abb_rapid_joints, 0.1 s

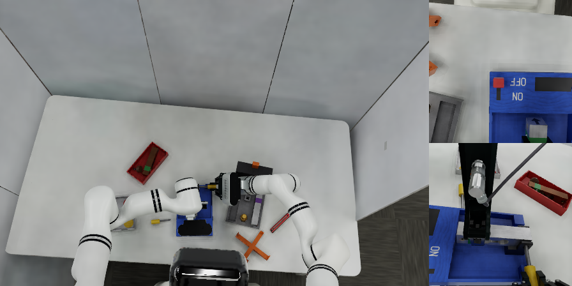R joints 41 111 -103 -55 -110 -61 92, 392 -4 60, 15 63 -76, 97 7 24, 15. L joints -63 -107 136 76 127 82 -77, 316 60 62, 11 1 -99, -6 100 0, 22. Camera 53 -22 1323, 37 2 -93, 6 -100 0
T_ROB_R: MoveAbsJ [40.8,111.2,-103.4,-55.5,-110.2,-60.6,91.8], vmax, fine, tool0;
T_ROB_R: g_MoveTo 14.5;
T_ROB_L: MoveAbsJ [-63.1,-107.4,135.7,75.8,126.9,81.8,-76.6], vmax, fine, tool0;
T_ROB_L: g_MoveTo 22.0;

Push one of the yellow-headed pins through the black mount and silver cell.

T_ROB_R: MoveAbsJ [41.3,111.3,-105.8,-55.8,-109.3,-58.6,93.5], vmax, fine, tool0;
T_ROB_R: g_MoveTo 9.9;
T_ROB_L: g_MoveTo 16.6;
